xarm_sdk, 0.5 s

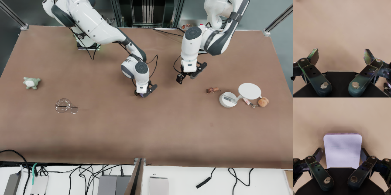R 472 -7 6, 0 0 -100, 68 -73 0, 85. L 446 283 169, 17 17 -97, 69 -72 -1, 85. Camera 838 24 933, -32 0 -95, -2 100 1
right.set_servo_cartesian([472.1, -6.5, 6.4, -179.9, 0.3, 43.2])
right.set_gripper_position(850)
left.set_servo_cartesian([446.1, 283.3, 168.7, -179.7, -14.1, 43.6])
left.set_gripper_position(850)

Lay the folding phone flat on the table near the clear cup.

right.set_servo_cartesian([473.4, -6.9, 5.1, -180.1, 0.2, 43.1])
right.set_gripper_position(810)
left.set_servo_cartesian([446.1, 283.3, 168.7, -179.8, -14.2, 43.6])
